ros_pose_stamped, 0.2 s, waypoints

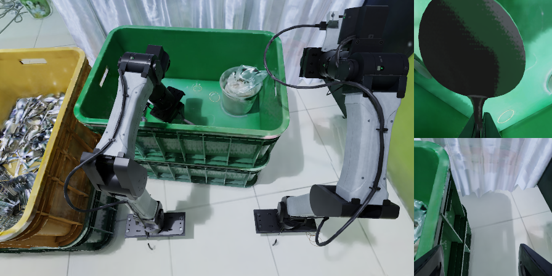R 330 -254 522, 78 -6 -62, -8 -100 0, 59. L 285 118 352, 5 -34 -94, 79 -55 25, 5. Camera -120 33 941, 48 0 -87, -3 -100 -2
right_pose: {position: {x: 0.3302, y: -0.2535, z: 0.5215}, orientation: {x: 0.900, y: -0.035, z: 0.434, w: 0.018}}
right_gripper: {position: 0.0591}
left_pose: {position: {x: 0.2853, y: 0.1179, z: 0.3522}, orientation: {x: 0.880, y: 0.441, z: -0.053, w: 0.167}}
left_gripper: {position: 0.0054}

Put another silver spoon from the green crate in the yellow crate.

right_pose: {position: {x: 0.3302, y: -0.2534, z: 0.5218}, orientation: {x: 0.900, y: -0.035, z: 0.435, w: 0.018}}
right_gripper: {position: 0.0599}
left_pose: {position: {x: 0.2849, y: 0.1248, z: 0.3640}, orientation: {x: 0.878, y: 0.446, z: -0.031, w: 0.172}}
left_gripper: {position: 0.0000}
